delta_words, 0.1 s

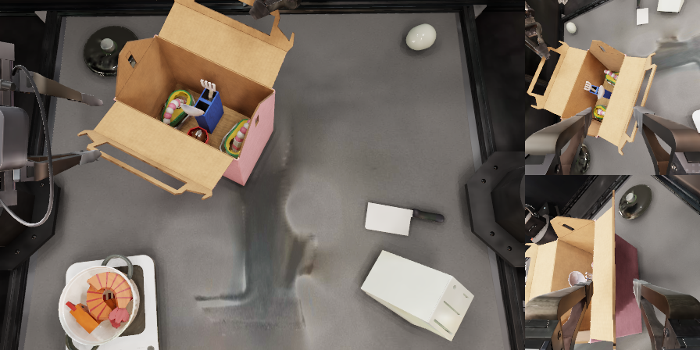R -4 473 367, -78 61 -11, 37 60 71, 40. L -198 401 156, 62 75 23, -10 37 -92, 47. Camera 698, -1 97 24, 100 1 0

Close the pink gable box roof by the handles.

R left 2 down 6 near 3 ccw 1 open 1 L left 8 down 17 near 17 tipaway 5 cw 10 tipright 2 open 1
